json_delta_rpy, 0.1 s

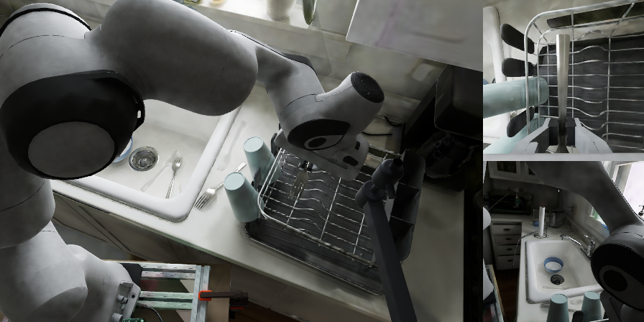R 283 -497 176, 1 19 -98, -38 -91 -18, 8. Camera -113 -349 848, 51 2 -86, 4 -100 0

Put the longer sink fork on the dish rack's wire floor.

{"arm": {"position": {"x": 2.8, "y": 3.3, "z": -11.9}, "rotation": {"roll": 0.9, "pitch": -0.8, "yaw": -0.2}, "grip": 0.02}}
